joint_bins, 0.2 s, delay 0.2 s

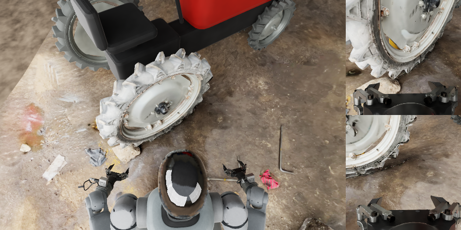R joints -110 79 74 137 15 -36 -42, 299 -343 391, 79 19 -58, 24 -97 1, 97. L joints 110 -81 -75 -135 -13 35 46, 291 335 380, 77 -22 -60, -25 -97 3, 97. Camera -99 35 1645, 51 -2 -86, -2 -100 1

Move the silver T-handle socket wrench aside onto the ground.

133 126 120 122 112 131 124 255 128 128 128 128 128 128 128 255
